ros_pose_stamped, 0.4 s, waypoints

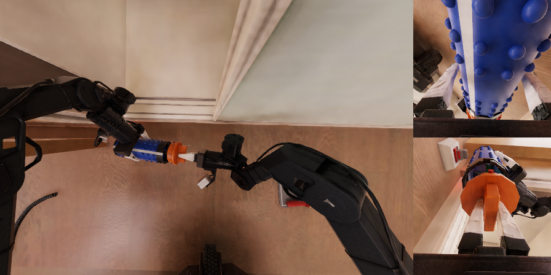R 282 93 160, 13 98 -13, 1 14 99, 15. L 304 247 141, -58 -17 -80, 81 -16 -56, 77. Camera 357 7 605, -3 0 -100, -1 -100 0
right_pose: {position: {x: 0.2817, y: 0.0934, z: 0.1601}, orientation: {x: 0.047, y: 0.752, z: 0.656, w: 0.048}}
right_gripper: {position: 0.0150}
left_pose: {position: {x: 0.3040, y: 0.2469, z: 0.1409}, orientation: {x: -0.707, y: -0.632, z: 0.287, w: 0.139}}
left_gripper: {position: 0.0771}

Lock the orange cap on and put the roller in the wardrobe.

right_pose: {position: {x: 0.2794, y: 0.1021, z: 0.1548}, orientation: {x: 0.047, y: 0.750, z: 0.658, w: 0.048}}
right_gripper: {position: 0.0000}
left_pose: {position: {x: 0.3041, y: 0.2470, z: 0.1411}, orientation: {x: -0.707, y: -0.632, z: 0.287, w: 0.139}}
left_gripper: {position: 0.0369}
